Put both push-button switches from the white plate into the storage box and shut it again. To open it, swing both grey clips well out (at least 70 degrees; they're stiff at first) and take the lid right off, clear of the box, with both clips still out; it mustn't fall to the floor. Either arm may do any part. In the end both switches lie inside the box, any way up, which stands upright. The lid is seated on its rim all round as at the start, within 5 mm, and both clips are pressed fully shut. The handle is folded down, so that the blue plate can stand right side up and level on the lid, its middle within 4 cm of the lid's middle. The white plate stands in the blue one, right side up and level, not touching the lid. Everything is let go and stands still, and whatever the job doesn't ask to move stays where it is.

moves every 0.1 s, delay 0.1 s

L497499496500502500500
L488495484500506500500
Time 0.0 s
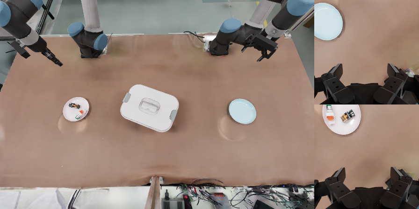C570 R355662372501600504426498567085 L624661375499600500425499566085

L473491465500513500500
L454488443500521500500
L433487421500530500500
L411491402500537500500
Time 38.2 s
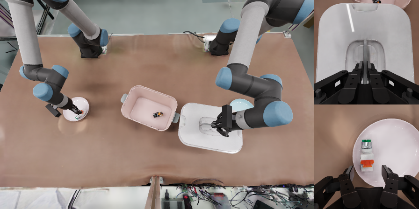C570 R362721318500600500422500563053 L568678283467594506519500598007

R497514494500495499491
R497519494500494499490
R498522496500495500500
R499523497500497500500
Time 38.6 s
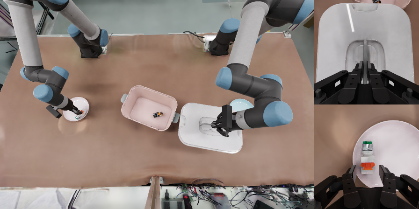C570 R362723317500600499420501560044 L568678283467594506519500598007

R499525499
R500526500
R500523501
R500520501
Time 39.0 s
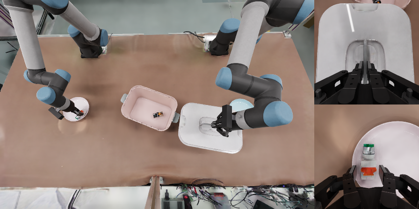C570 R361728316500600499419501559043 L568678283467594506519500598007

R500514501
R500510501
R500507501501499500460
R500505501501499500460
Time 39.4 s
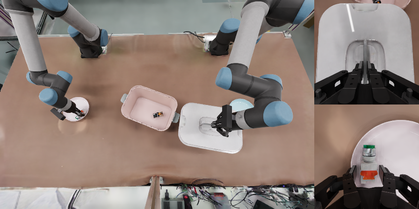C570 R361732316500600499419501559043 L568678283467594506519500598007

R500504502501499500460
R500502501
R500501501501500500466
R500500501500500500470
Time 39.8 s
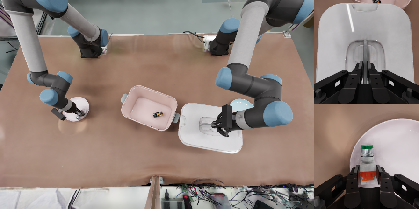C570 R361732316501600499419501558030 L568678283467594506519500598007

R500500501500500500470
R500500501500500500470
R500494501
R500489501
R501483501
R501478500
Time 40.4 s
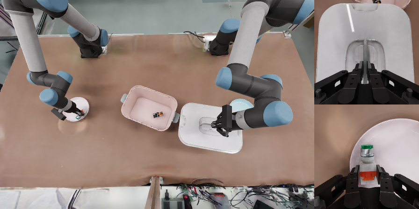C570 R362732316501600500419501558030 L568678283467594506519500598007

R501475498
R501473498
R502472497
R503472497
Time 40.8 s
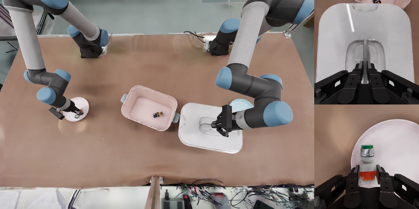C570 R362728317501600500419500558030 L568678283467594506519500598007

R504472497
R504472496
R505472496
R506472496
